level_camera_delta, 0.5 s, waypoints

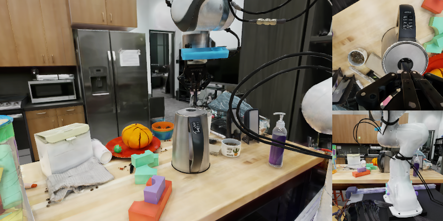R 102 136 681, 1 100 5, -100 2 -6, 0. Camera 408, -1 26 97, 100 2 0

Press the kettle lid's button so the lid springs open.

R492501496494501502500
